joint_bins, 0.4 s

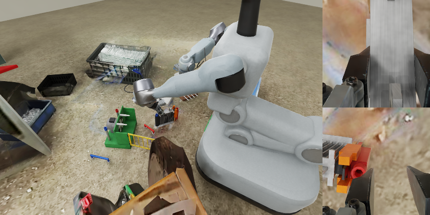R joints -11 39 -59 117 142 10 75, 314 -159 220, 7 -3 -100, -47 -88 -1, 29. L joints -2 -74 88 -55 -28 -17 50, 374 -28 108, -36 -44 -82, -77 64 0, 29. Camera -36 773 1090, 34 -62 -71, -88 -48 0

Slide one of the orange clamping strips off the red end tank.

135 142 120 114 141 143 123 70 128 128 128 128 128 128 128 0
